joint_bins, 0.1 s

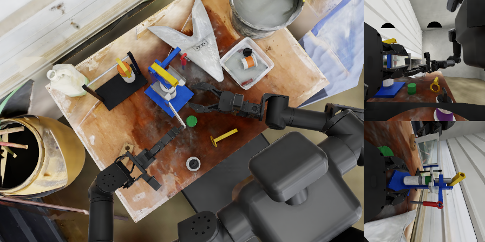R joints 12 -34 34 -121 -18 6 -2, 408 6 84, 74 65 -18, 66 -75 0, 64. L joints -42 80 -68 -103 -49 -48 39, 317 143 170, 16 -99 0, 0 0 -100, 36. Camera 226 175 1210, 10 -7 -99, -57 -82 0

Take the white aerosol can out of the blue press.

124 131 129 131 129 130 129 154 128 128 128 128 128 128 128 89
